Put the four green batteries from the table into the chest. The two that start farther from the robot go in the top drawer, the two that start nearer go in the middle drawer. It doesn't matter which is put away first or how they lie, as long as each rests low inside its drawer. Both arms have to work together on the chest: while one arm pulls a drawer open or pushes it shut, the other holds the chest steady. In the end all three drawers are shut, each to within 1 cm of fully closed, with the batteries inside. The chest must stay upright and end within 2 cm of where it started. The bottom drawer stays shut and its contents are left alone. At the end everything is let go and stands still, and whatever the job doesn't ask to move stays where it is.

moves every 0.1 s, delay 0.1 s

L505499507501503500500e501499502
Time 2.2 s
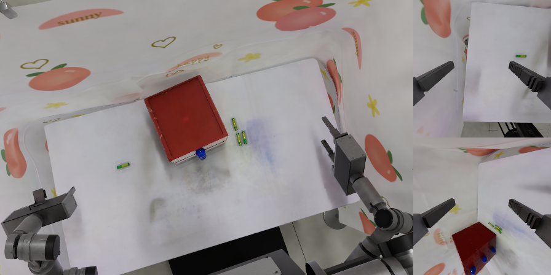C585 R584785277474563573519578440092e584767160 L390785231492596528595499531092e403768175

L518497525504511499500e504498507
L538494547508521497500e508496514
L559488564513529496500e512494520
L577481572516535495500e515491524
L592473572518537494500e516488527
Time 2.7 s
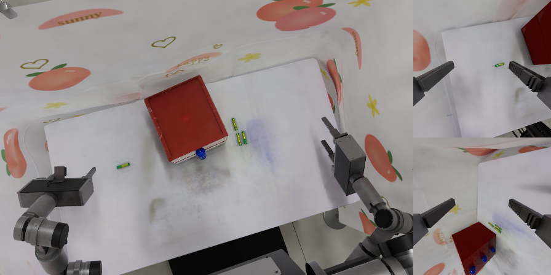C585 R584785277474563573519578440092e584767160 L415780257513589543599491488092e407766182

L601466566520537494500e518487527
L603461554521535494500e518486525
L597459541520530493500e517486523
L583462528517525494500e515487519
L563469518514518496500e511489514
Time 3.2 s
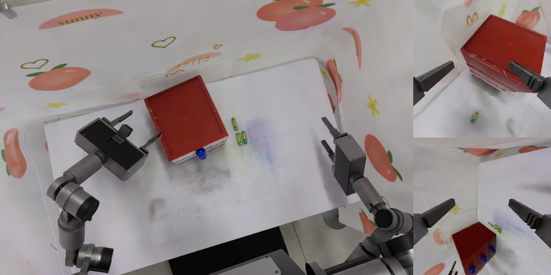C585 R584785277474563573519578440092e584767160 L461763282549570552576495435092e415760193

L536481509509510497500e506494508
L513493503503503499500e502498502
L502499500
hold
hold
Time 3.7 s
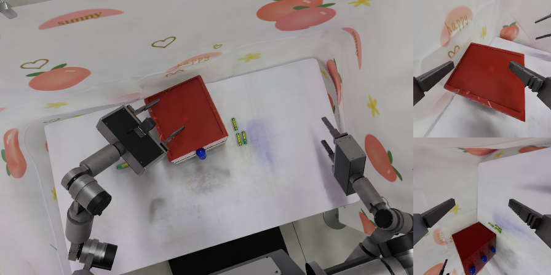C585 R584785277474563573519578440092e584767160 L475756285559562552567499425092e417758195

hold
L497516499e498509490
L493547495e496524472
L491555492e496526467
L495530494e498514482
L499506498
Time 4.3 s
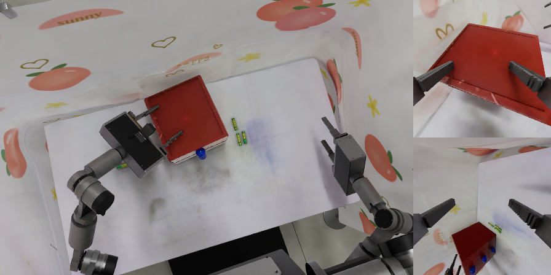C585 R584785277474563573519578440092e584767160 L473770284559562552567500425092e416764188

hold
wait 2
R497502500500499499500e500500499
R490506501501496497500e499498497
R480511503501492495500e499497495
R469516502502489492500e498496493
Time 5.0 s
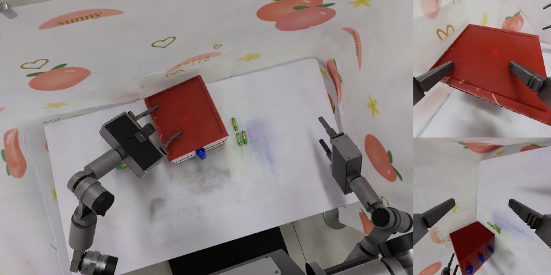C585 R581787277473563573524578442092e584766159 L473770284559562553567500426092e416765188

R458520499503486489500e498493488
R447522496504482487500e498492488
R439521492506479485500e498492488
R431518487508477485500e499491487
R425515481510475484500e499491486
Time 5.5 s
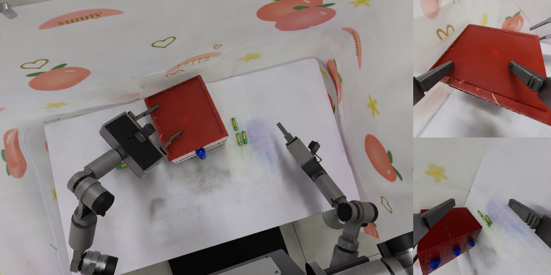C585 R551798275464564568562571466092e583762153 L473770283559562553567500426092e416765188

R422509475512474484500e500491487
R423503470513475486500e500491487
R427498468514476487500e501492488
R434494467514478489500e501493490
R445491469513482492500e502494492
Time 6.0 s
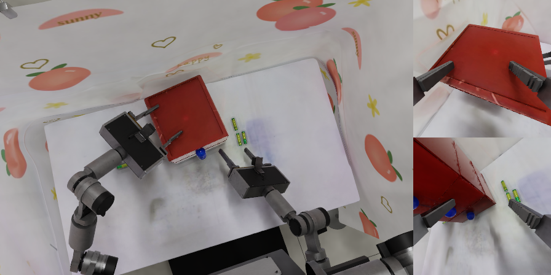C585 R512799260450559564583554516092e583758147 L473770283559562553567500426092e416765188

R459492475510486495500e501495494
R476495485506492497500e500497496
R492498495502498499500e500499499
hold
hold
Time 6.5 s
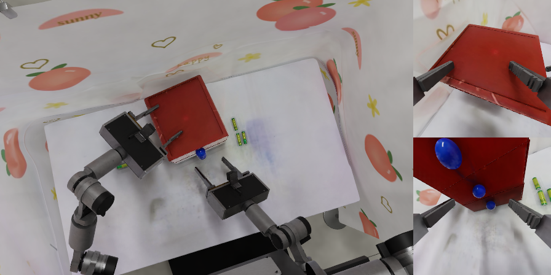C585 R501797253445555562583547531092e584757145 L473770283559562553567500426092e416765188

hold
hold
R498496504505499501460
R496492509510498501460
R495499510506498500470
R493505509501499500483
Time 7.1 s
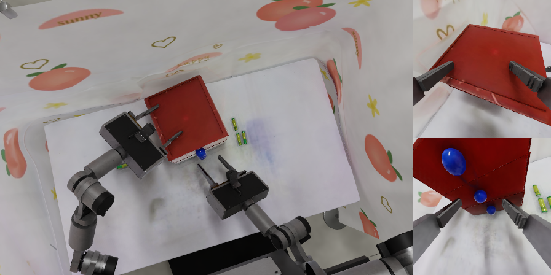C585 R499795256443550566581545536058e585759147 L473770283559562553567500426092e416765188

R491506509500500501494
R492506510
R493506509
R494504507
R496503505
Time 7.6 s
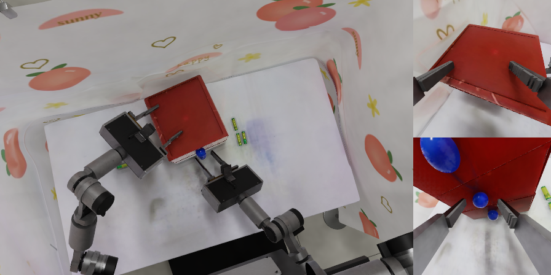C585 R496799260443550565581545537054e583762152 L473770283559562553567500426092e416765188

R498501502500500500460
R500500501500500500460
R500500500500500500460
R500500500500500500470
R500500500500500500473
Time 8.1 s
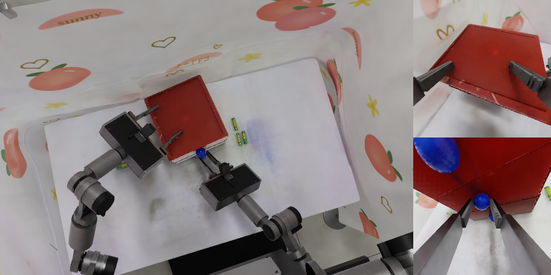C585 R495799260443549565581546537028e583763152 L473770283559562553567500426092e416765188

R500500500500500499473
R500500500500500500473
R502500495
R505500489
R506501487
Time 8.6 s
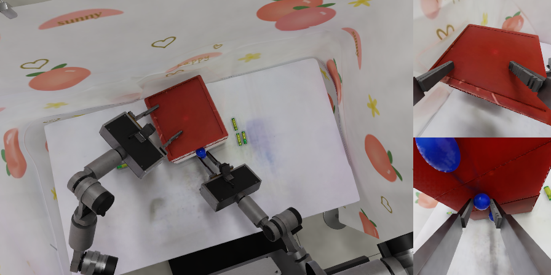C585 R496799258443549566581546537028e584762151 L473770283559562553567500426092e416765188

R506501487
R506501486
R506501486
R506501487499500499490
R506500487
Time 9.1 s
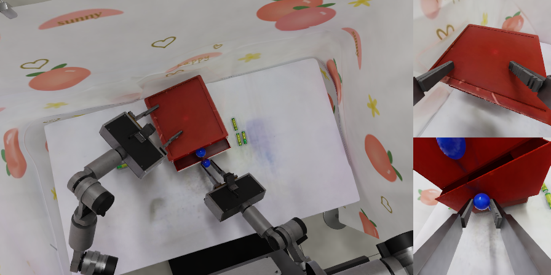C585 R499799252443550565581546537028e588759145 L473770283559562553567500426092e416765188

R505500487
R505501487
R506501487
R506501487
R505500488
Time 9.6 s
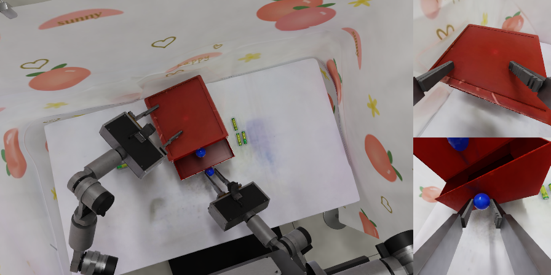C585 R502799245443550565581545536028e592755140 L473770283559562553567500426092e416765188

R503500492
R503501494
R503500494
R502500496499499500525
R500501499499499500525
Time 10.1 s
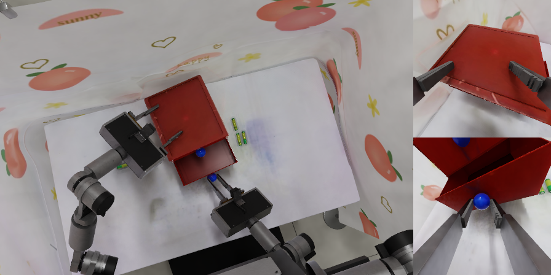C585 R503799242443551565581545536032e594753138 L473770283559562553567500426092e416765188

R500501500500500500520
R500500500500500500507
hold
hold
hold
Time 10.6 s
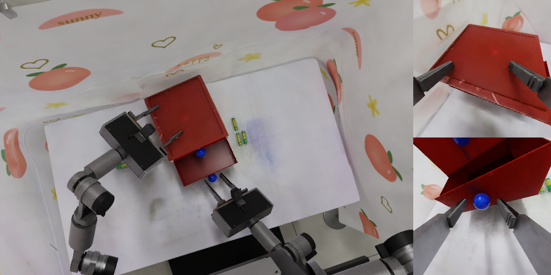C585 R503799242443551564581546537052e595752138 L473770283559562553567500426092e416765188

R503496496
R506493492
R508493491
R508492491
R508492491
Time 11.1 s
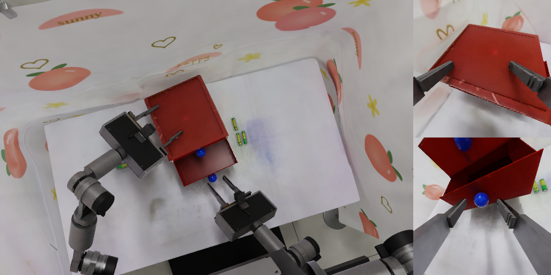C585 R506796239443551564581546536052e597750135 L473770283559562553567500425092e416765188

R508493491
R504496495
R501499498
hold
hold
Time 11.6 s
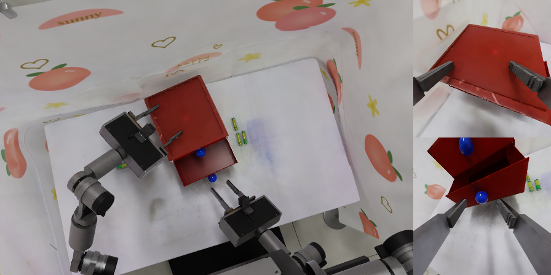C585 R508794237443551564581545536052e602749135 L473770283559562553567500426092e416765188

R515511507502500494500e507507505
R553533527506501482500e527523519
R587541550510504473500e542534532
R580526550510505477500e535528530
R537507526505503489500e516512515
R507501506
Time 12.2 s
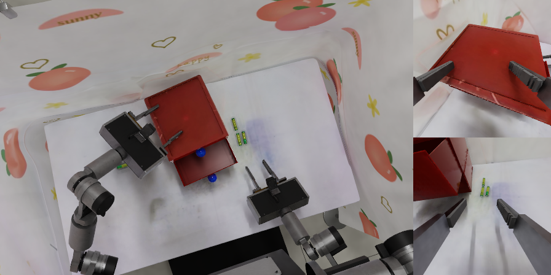C585 R538808253464558573593513535052e613758143 L473770283559562553567500426092e416765188

hold
hold
hold
R498503505502500500500e501505505
R490512518506499498500e498516518
R482520534510498496500e493527533
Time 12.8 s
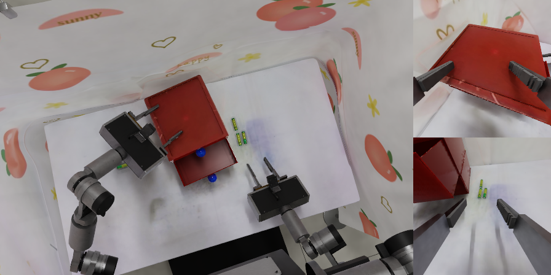C585 R536810257465556575593511535052e613762148 L473770283559562553567500426092e416765188

R477520543512496496500e490531542
R477515541512495496500e491526541
R484508529509497497500e493517529
R494502512504499498500e497507512
R499500502
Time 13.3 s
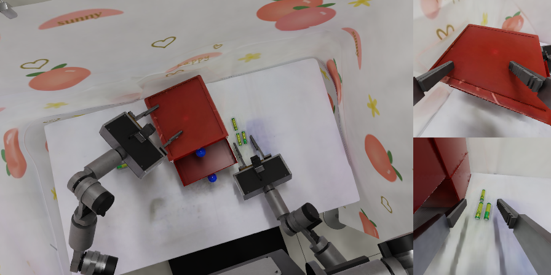C585 R527816273463545582591500541052e609772162 L473770283559562553567500426092e416765188

hold
hold
hold
R500506500500500500493
R501512500500500500493
R501514500
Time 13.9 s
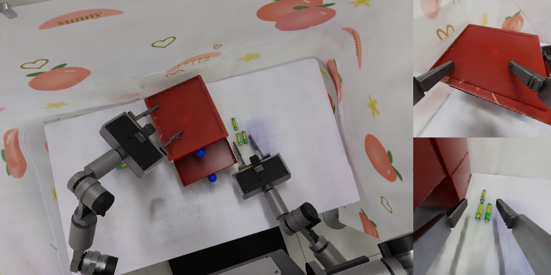C585 R528819273463545582591500541047e609772163 L473770283559562553567500426092e416765188

R501513500
R501512500
R501507500
R500505500
R500505500
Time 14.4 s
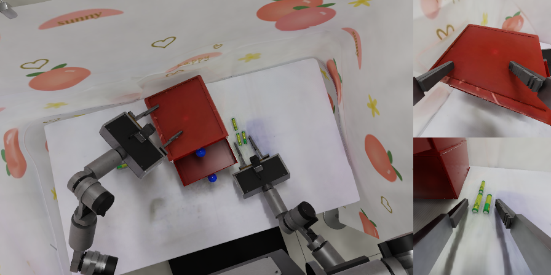C585 R528824273463545582591499541047e608772162 L473770283559562553567500426092e416765188

R500503500500500500460
R500501500500500500460
R500500500500500500464
R500500500500500500477
R500500500500500500482
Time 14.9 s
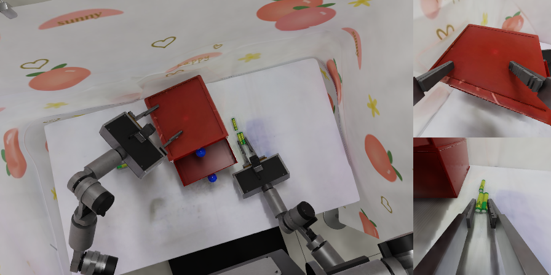C585 R528825273463545582591499541019e607772162 L473770283559562553567500426092e416765188

R500500500500500500482
R500501500500500500482
R500494500
R500488500
R500487499495499498490
R501487497490498496490
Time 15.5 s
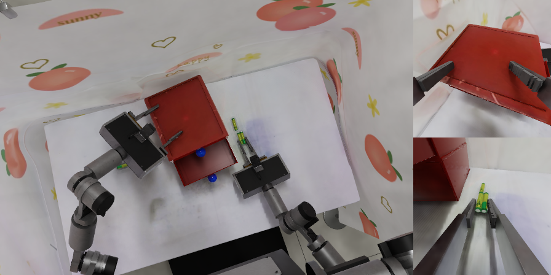C585 R528822272464548580591499541019e609773164 L473770283559562553567500426092e416765188

R500490498492499498490
R501491498492499497490
R502489497489498495490
R500489499492498497490
R499495500
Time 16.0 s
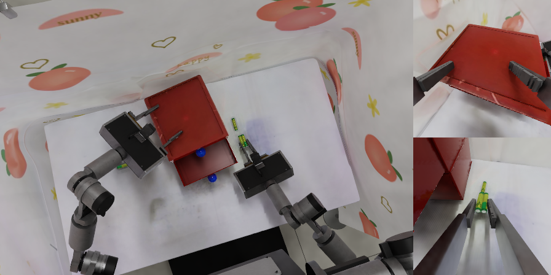C585 R528815271465563570590501545019e612776173 L473770283559562553567500426092e416765188

hold
hold
hold
R500496501499501501490e499500500
R500483501497501504490e494500499
R499467499494501507490e490500499
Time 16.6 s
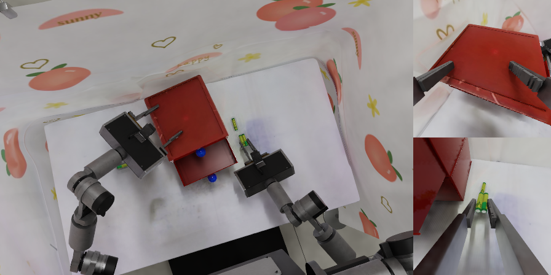C585 R529813271465564568590503544019e610777174 L473770283559562553567500426092e416765188

R497454493492499509490e484500500
R494445487493496510490e482500500
R492441481495493511484e482500500
R493444478497490510484e484499500
R495455479499491507484e486499500
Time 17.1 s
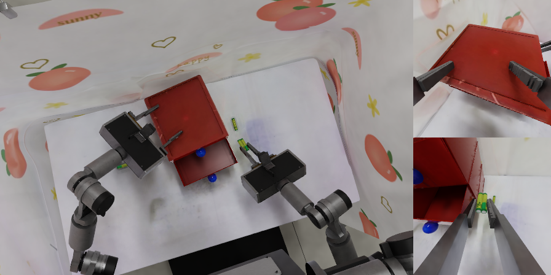C585 R526785263447563557583523551017e603777174 L473770283559562553567500426092e416765188

R497472486500494504490e491499500
R498489495500497502490e497500500
R499498499
hold
hold
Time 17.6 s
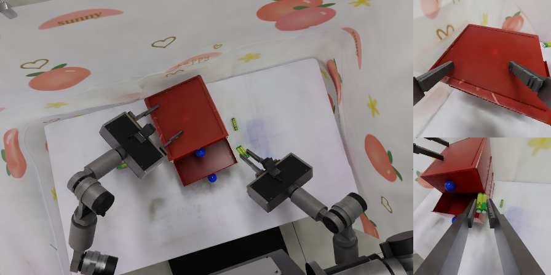C585 R525778260442561554579526556017e599777177 L473770283559562553567500426092e416765188

hold
R495503500499500501490e499501504
R481509497494497502490e496505518
R466516494488494503490e490509538
R458520493485493502490e488509552
R459523493484493499490e487506560
R466523496484494495490e486501562
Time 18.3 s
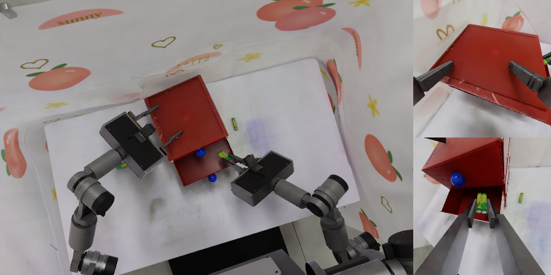C585 R509787257436569534573541555017e595779192 L473770283559562553567500426092e416765188

R477520500486497493490e486497558
R486514502490499493490e490494546
R494509503494499495490e494495529
R498503502e498498511
hold
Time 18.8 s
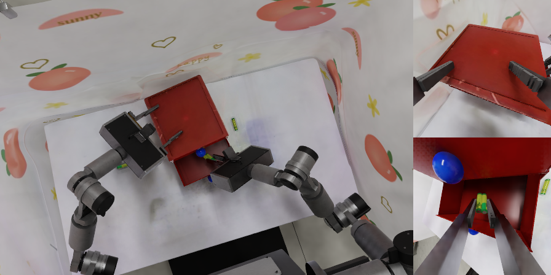C585 R502794257442579519575543550018e591778213 L473770283559562553567500426092e416765188

hold
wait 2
R501506501502498497490
R502512502504495493490
R501509502503496495490
R501507502502497496490
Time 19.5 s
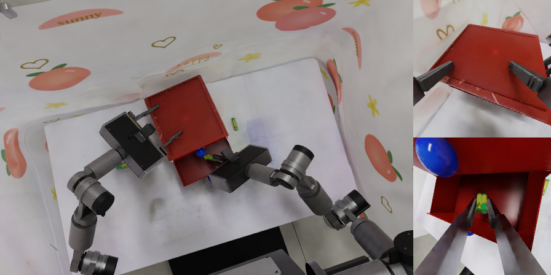C585 R502797257446582519575537555018e590778215 L473770283559562553567500426092e416765188

R501510501503496494490
R501509501503497495490
R501506501
R501506501
R500504501500500500518
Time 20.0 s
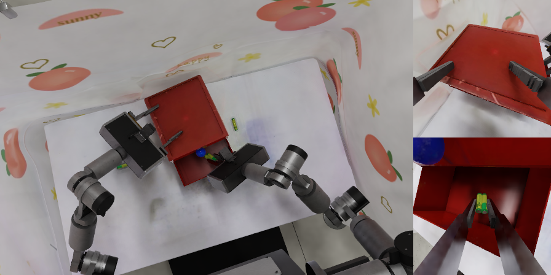C585 R502801258450584520575531559018e590778217 L473770283559562553567500426092e416765188

R500501500500500500518
R500500500500500500513
hold
hold
hold
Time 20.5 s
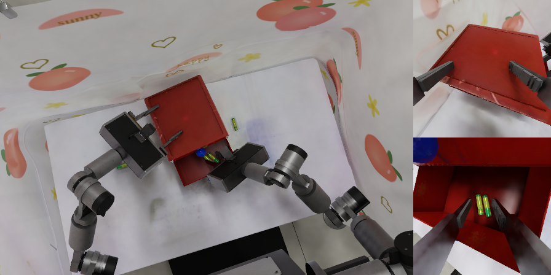C585 R502801258450584520575531558035e591778217 L473770283559562553567500426092e416765188

hold
R497495497497499503500
R494490494494499507500
R493490494493500508500
R493490494493500508500
R493489494493500508500
R494490494493500508500
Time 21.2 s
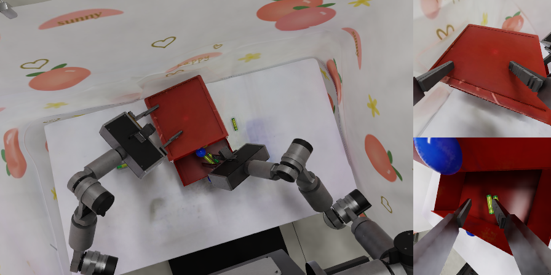C585 R499796255439579510569547555035e591778215 L473770283559562553567500426092e416765188

R497495497496500504500
hold
hold
hold
R503494497502497501500e500500500
R510478490507491501500e500500501
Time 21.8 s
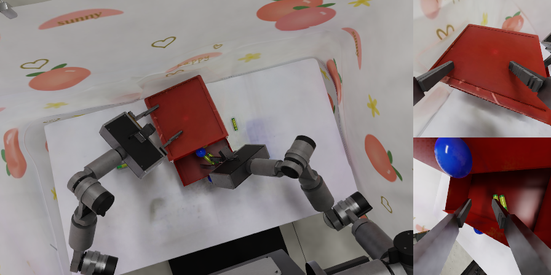C585 R499794254436576507566551555035e591778215 L473770283559562553567500426092e416765188

R519464483512486501500e498499503
R525461479515483500500e498499503
R525468480515484499500e498499503
R518480486510490500500e499499502
R508493494504497500500e500500500
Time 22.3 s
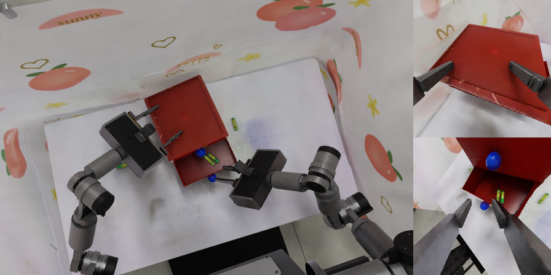C585 R509778244434574507549535580035e591778215 L473770283559562553567500426092e416765188

R502499499
hold
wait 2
R501506499498503502500
R501511498496506503500
R502512497495507503500
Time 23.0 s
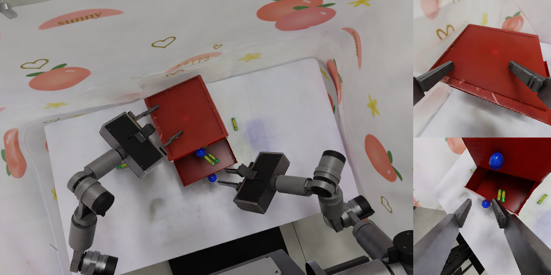C585 R510779243433573508550537578035e592779212 L473770283559562553567500426092e416765188

R502512497495507504500
R503514497495507504500
R503513498496507503500
R503512497496507503500
R503513497495508504500
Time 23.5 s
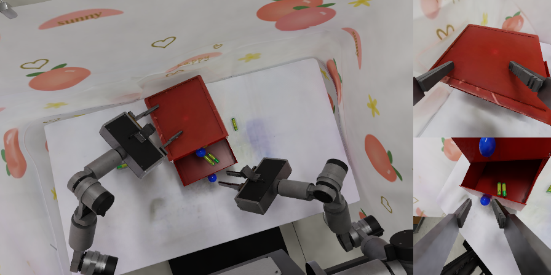C585 R511786242429569511557548567035e600780197 L473770283559562553567500426092e416765188

R502513497496507503500
R502513497496507503500
R502513497495507504500
R503512497495507504500
R499507504498504502500
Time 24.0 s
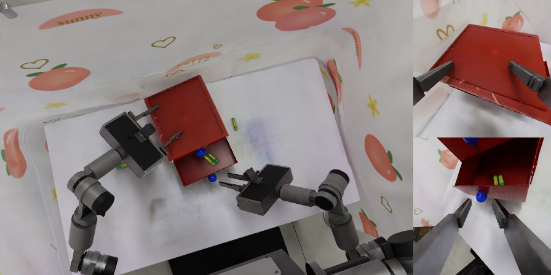C585 R512792241426565516562557554035e605779185 L473770283559562553567500426092e416765188

R496502510
R494499513
R494499513
R494499513
R494500513
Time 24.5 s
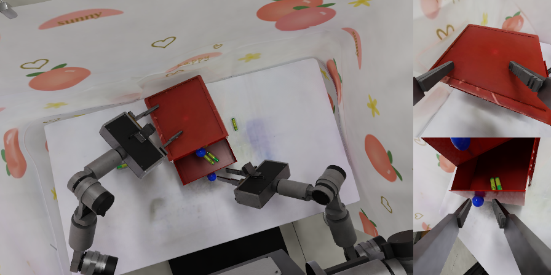C585 R510793246426565516562557553035e603780187 L473770283559562553567500426092e416765188

R494500514
R494499513
R494499513
R494499513
R494499513
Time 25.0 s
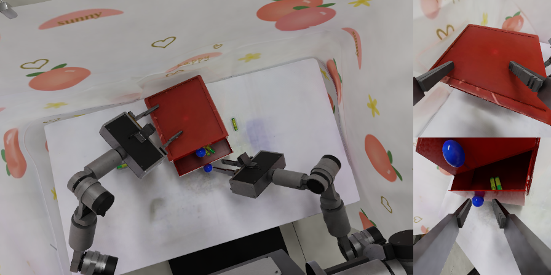C585 R507793253426565516562557553035e600780194 L473770283559562553567500426092e416765188

R494500513
R494500514
R494499513
R495499512
R497499508
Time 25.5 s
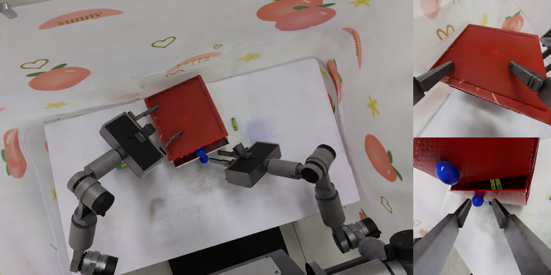C585 R504793260426565516562557553035e596780199 L473770283559562553567500426092e416765188

R497499506
R497500507
R498500504
hold
R504496497500500500517
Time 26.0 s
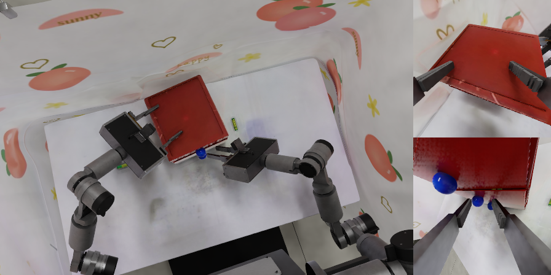C585 R503793262426565516562557553035e595780201 L473770283559562553567500426092e416765188

R507492494500500500517
R508491493500500500509
R509492492
R509492492
R508493493
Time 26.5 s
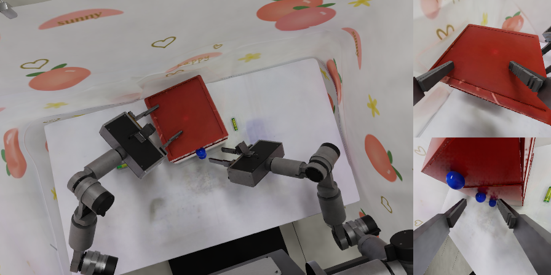C585 R507789259426565516562557554052e596780201 L473770283559562553567500426092e416765188

R504496496
R501499499
hold
hold
R491490496498505505500e491499485
R479472493493515514500e476495456
